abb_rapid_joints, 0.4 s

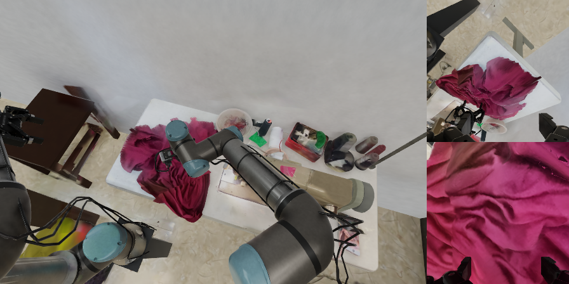R joints 139 -49 76 -116 -90 99, 379 259 53, 0 -1 -100, 77 64 0, 88. L joints 145 -91 94 -73 -126 107, 248 693 342, 33 -56 -76, 73 66 -17, 88. Camera 71 35 996, 43 14 -89, 30 -95 0
T_ROB_R: MoveAbsJ [138.6,-48.8,75.7,-116.3,-90.2,99.1], vmax, fine, tool0;
T_ROB_R: g_MoveTo 87.6;
T_ROB_L: MoveAbsJ [145.0,-91.4,94.2,-73.0,-126.0,106.6], vmax, fine, tool0;
T_ROB_L: g_MoveTo 87.6;

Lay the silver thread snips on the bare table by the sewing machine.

T_ROB_R: MoveAbsJ [138.6,-48.7,76.0,-116.5,-90.1,99.1], vmax, fine, tool0;
T_ROB_R: g_MoveTo 33.2;
